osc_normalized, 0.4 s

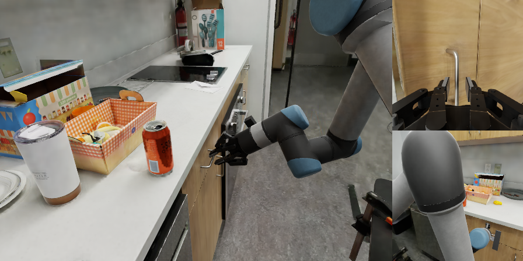R 645 -125 -103, 77 24 -59, -56 -17 -81, 26. Camera 291 492 381, 51 -72 -47, -83 -55 -5

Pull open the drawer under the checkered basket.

[0.020, 0.005, -0.014, 0.000, 0.000, 0.000, 0.39]
